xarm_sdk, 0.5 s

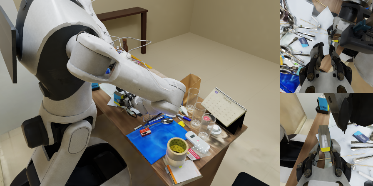R 241 37 57, -16 91 -38, 99 17 0, 28. L 276 48 141, 18 -40 -90, -88 -48 3, 16. Camera -190 -734 784, 48 63 -61, 80 -60 0
right.set_servo_cartesian([241.3, 37.5, 56.5, -179.8, -67.9, 99.7])
right.set_gripper_position(195)
left.set_servo_cartesian([276.4, 48.4, 141.4, 177.9, -25.7, -60.7])
left.set_gripper_position(113)

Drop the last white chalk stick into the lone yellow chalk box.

right.set_servo_cartesian([241.6, 37.8, 56.5, -179.7, -67.8, 99.6])
right.set_gripper_position(171)
left.set_servo_cartesian([327.2, 27.8, 114.6, 177.7, -18.7, -40.6])
left.set_gripper_position(121)
